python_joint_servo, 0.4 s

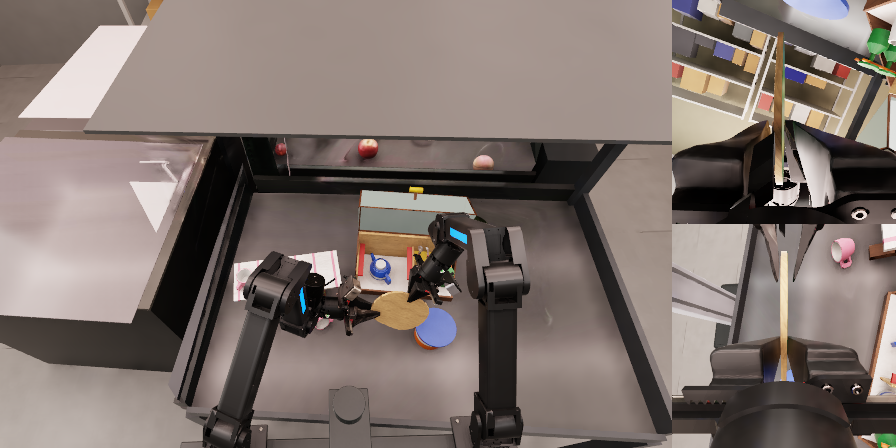R joints 1 135 88 -64 -29 86, 333 -155 270, -34 46 -82, 94 9 -34, 6. L joints -24 148 55 64 63 8, 317 -62 236, 0 -98 -21, 94 7 -34, 18. Camera -84 30 1219, 57 0 -82, -3 -100 -2
right.servo_j([0.024, 2.349, 1.530, -1.117, -0.507, 1.500])
right.gripper.move(0.006)
left.servo_j([-0.421, 2.579, 0.963, 1.111, 1.107, 0.142])
left.gripper.move(0.018)

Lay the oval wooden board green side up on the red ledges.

right.servo_j([0.050, 2.280, 1.430, -0.933, -0.475, 1.589])
right.gripper.move(0.000)
left.servo_j([-0.322, 2.473, 0.870, 0.961, 1.146, 0.297])
left.gripper.move(0.019)
